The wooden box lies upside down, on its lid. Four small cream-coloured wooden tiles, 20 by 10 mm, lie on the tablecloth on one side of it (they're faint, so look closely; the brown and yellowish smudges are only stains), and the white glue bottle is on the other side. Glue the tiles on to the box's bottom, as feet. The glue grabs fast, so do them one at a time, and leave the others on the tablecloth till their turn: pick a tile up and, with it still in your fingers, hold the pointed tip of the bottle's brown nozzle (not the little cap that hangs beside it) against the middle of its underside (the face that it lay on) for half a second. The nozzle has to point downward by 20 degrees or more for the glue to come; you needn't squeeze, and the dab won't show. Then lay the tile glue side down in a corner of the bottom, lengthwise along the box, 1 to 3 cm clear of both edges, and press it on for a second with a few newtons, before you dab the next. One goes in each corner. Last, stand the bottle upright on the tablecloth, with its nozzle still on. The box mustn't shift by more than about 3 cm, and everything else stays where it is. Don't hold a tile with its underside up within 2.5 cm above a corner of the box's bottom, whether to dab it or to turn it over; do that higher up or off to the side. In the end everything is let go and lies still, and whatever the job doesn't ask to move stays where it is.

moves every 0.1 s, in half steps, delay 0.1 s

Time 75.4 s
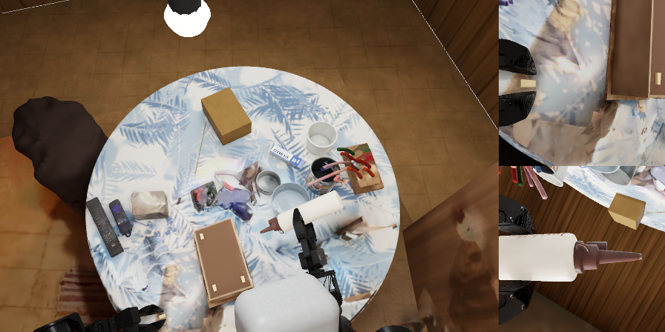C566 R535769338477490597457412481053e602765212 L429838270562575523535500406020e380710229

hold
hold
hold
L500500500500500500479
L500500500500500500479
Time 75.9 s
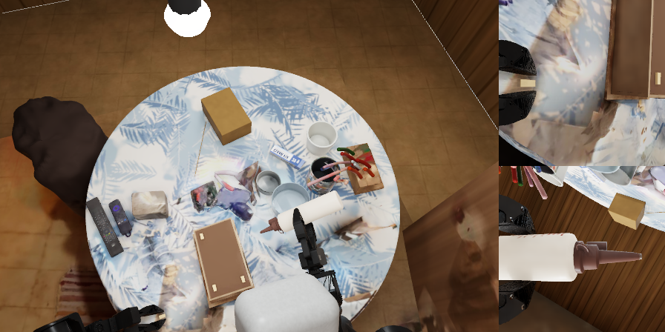C566 R535769338477490597457412481053e602765212 L429838270562575523535500406014e380710229

L500500500500500500487
L500500500500500500492
L500500500500500500492
L500500500500500500492
L500488500
L500476502
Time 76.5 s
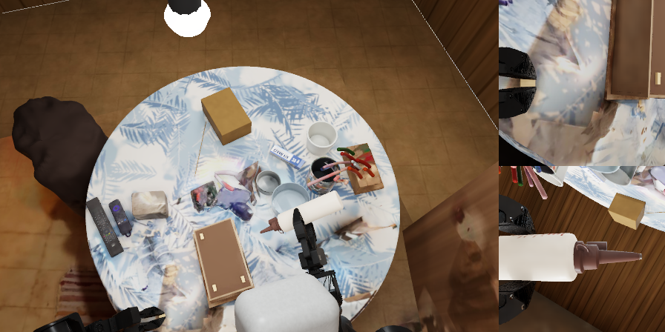C566 R535769338477490597457412481053e602765212 L429838271562575523535500406009e380708230

L521452512495496492492
L543438521491490483492
L565424539488486475492
L578418550486484469492
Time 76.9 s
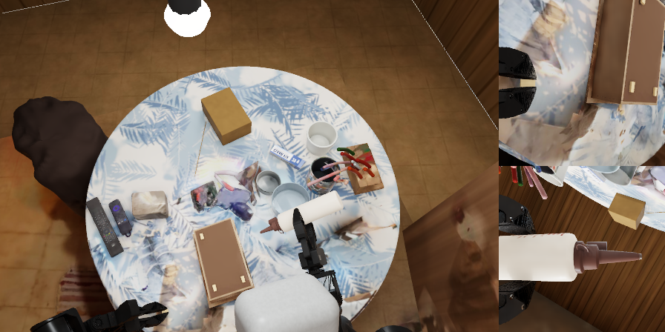C566 R535769338477490597457412481053e602765212 L436826275568570523541490409009e379703232

L586416559486482467492
L586420557484480467492
L586424555485480465492
L586428553485480463492
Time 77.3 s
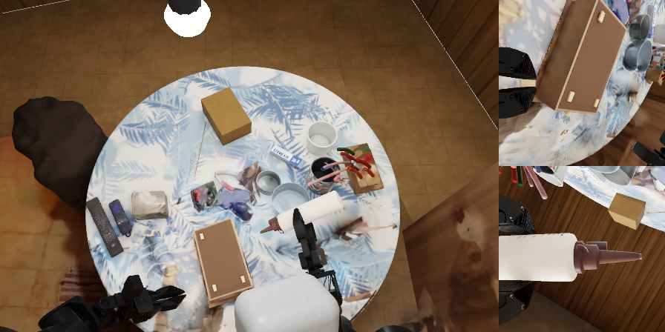C566 R535769338477490597457412481053e602765212 L450812286578557527549472418009e379701233

L582438552485480463492
L580444550487480463492
L575452548485480463492
L573458544485480463492
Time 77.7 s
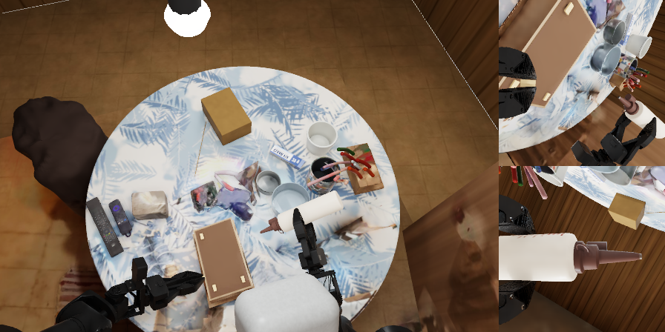C566 R535769338477490597457412481053e602765212 L468799297586537535551447432009e380708231

L569464545485478463492
L567470543485478463492
L565474541485478463492
L563474541485478463492
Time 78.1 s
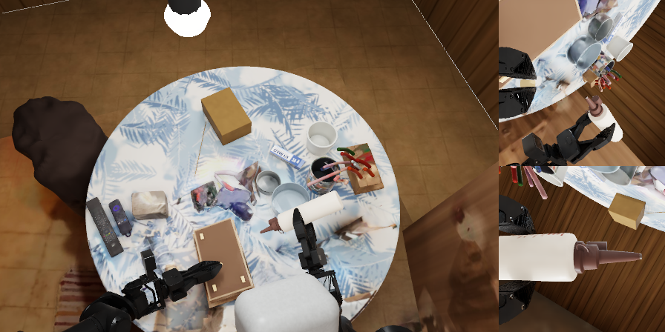C566 R535769338477490597457412481053e602765212 L480793306587519546544428447009e383722228

L561476543485478465492
L561478543485478465492e542590471
L561478543483478463492e550592470
L557478542483478463492
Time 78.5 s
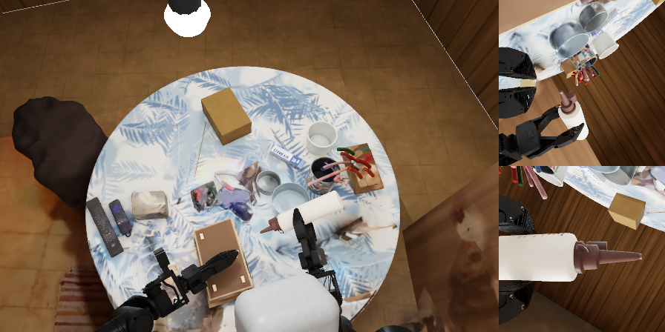C566 R535769338477490597457412481053e602765212 L492789315581504558531412463009e390738224

L551480536486480467492
L548482532488482471492
L535488521492488479492
L523492514495494488492
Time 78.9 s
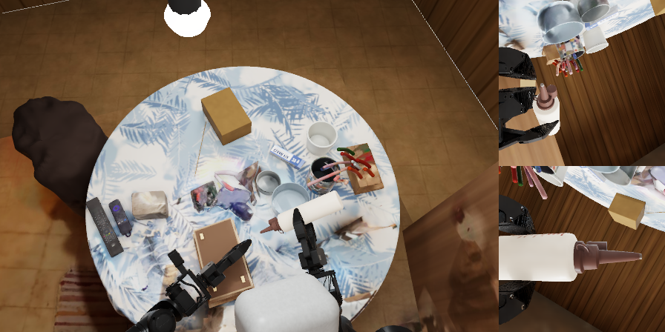C566 R535769338477490597457412481053e602765212 L501785321574494567517405473009e398750221

L508498507496496494492
hold
hold
hold
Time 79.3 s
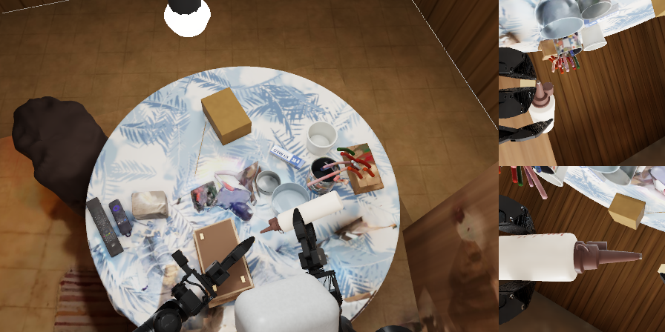C566 R535769338477490597457412481053e602765212 L502785322573493569515404475009e400753221

hold
L505500510
L510498521
L514496527
L516496529
L513500519
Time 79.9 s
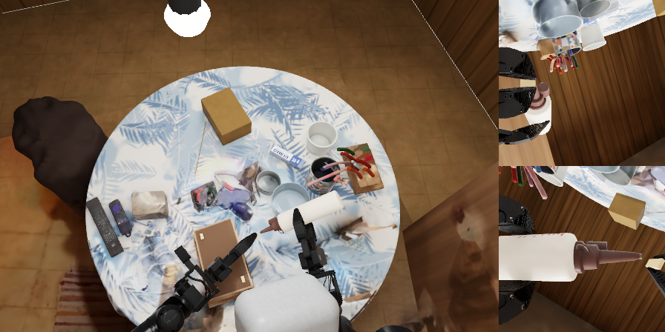C566 R535769338477490597457412481053e602765212 L505785326572493569514404475009e402755222

L509500509
L510502501
L508500501
L506500500
